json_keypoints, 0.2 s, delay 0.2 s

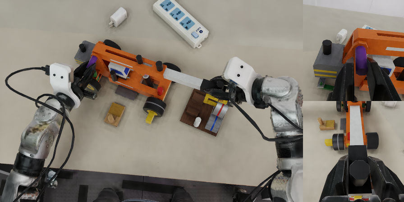R 367 -99 171, 20 78 -59, 97 -25 0, 23. L 396 196 128, 93 -29 -24, -24 -95 22, 14. Camera 60 -6 935, 32 5 -95, 15 -99 0
{"right": {"points": [343.5, -192.2, 242.2, 346.3, -93.3, 170.9, 387.9, -103.9, 170.8]}, "left": {"points": [285.3, 230.5, 156.8, 392.3, 179.8, 131.3, 400.4, 211.6, 124.1]}}

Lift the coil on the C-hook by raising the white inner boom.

{"right": {"points": [353.9, -156.9, 246.9, 364.6, -62.3, 172.7, 390.4, -68.9, 172.8]}, "left": {"points": [285.3, 230.5, 157.1, 393.9, 186.2, 130.0, 398.7, 205.1, 125.7]}}
